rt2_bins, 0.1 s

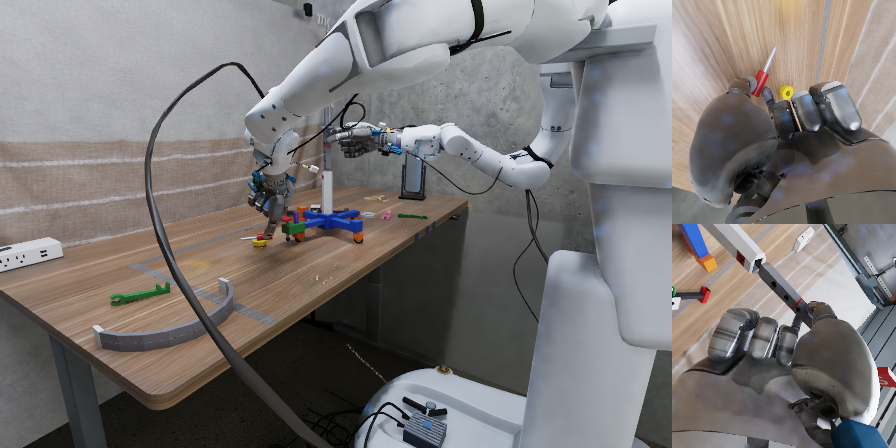R 563 20 281, 51 81 -28, -84 53 2, 14, tips -46 -150 231, -44 -171 231, -20 -142 134, 1 -143 131, 21 -149 123. L 567 283 65, 38 33 -86, 64 -76 0, 11, tips -61 155 216, -61 175 217, -32 149 122, -11 151 120, 9 157 112. Camera -16 916 329, 50 -82 -27, -85 -52 0

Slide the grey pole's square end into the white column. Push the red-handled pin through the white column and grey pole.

0 128 127 126 127 127 127 255 128 128 128 128 128 128 128 128 128 128 128 128 128 128 128 128 128 128 128 128 128 255 128 128 128 128 128 128 128 128 128 128 128 128 128 128 128
